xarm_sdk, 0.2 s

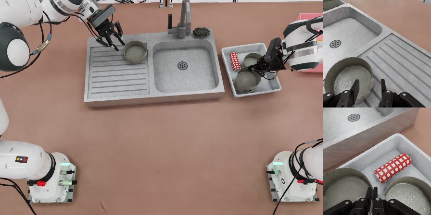R 482 -411 85, 27 55 -79, 89 -45 -1, 7. L 556 239 171, -45 -55 -71, -77 63 0, 41. Camera -99 33 1037, 36 1 -93, 0 -100 -1
right.set_servo_cartesian([481.5, -411.0, 84.7, -179.2, -37.7, 62.8])
right.set_gripper_position(71)
left.set_servo_cartesian([555.9, 239.3, 171.1, -179.8, -45.0, -129.6])
left.set_gripper_position(390)

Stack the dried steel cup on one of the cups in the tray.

right.set_servo_cartesian([481.6, -411.1, 84.7, -179.3, -37.7, 62.7])
right.set_gripper_position(393)
left.set_servo_cartesian([555.9, 239.3, 171.0, -179.8, -45.0, -129.6])
